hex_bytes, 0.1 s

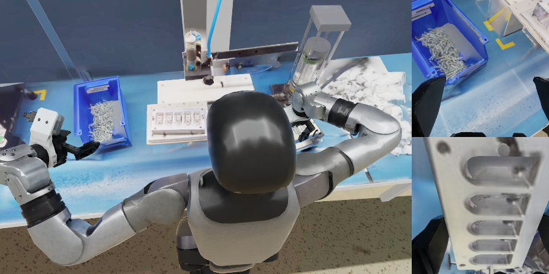R 272 673 455, 11 99 5, -36 -1 93, 76. L -296 530 333, 34 60 72, 92 -4 -40, 81. Camera 740, 0 84 54, 100 0 0

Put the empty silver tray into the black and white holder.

800800800800800800520800800800800800800000
